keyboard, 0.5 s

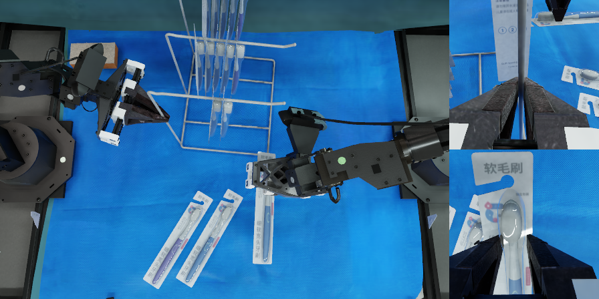R 101 675 92, -27 96 3, 96 28 -6, 19. L -107 589 206, 93 26 -26, -26 -2 -97, 2. Camera 768, 1 97 24, 100 -1 0

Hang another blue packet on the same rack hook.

R> d18 r45 w46 i14 q24 j19 x14 L> x2
